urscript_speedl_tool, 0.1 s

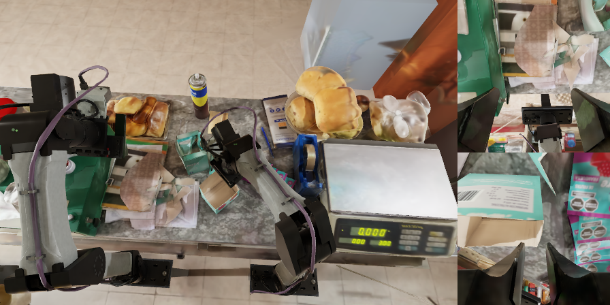R 25 791 277, -16 98 14, 74 2 67, 25. L -300 583 287, 3 88 47, 100 1 -8, 87. Camera 894, 1 90 43, 100 -1 0

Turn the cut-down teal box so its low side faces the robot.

speedl(in_tool([-0.014, -0.001, 0.047, 0.00, 0.00, -0.05]), a=5) # right
rq_move(190) # right
speedl(in_tool([0.000, 0.000, 0.000, 0.00, 0.00, 0.00]), a=5) # left
rq_move(0) # left
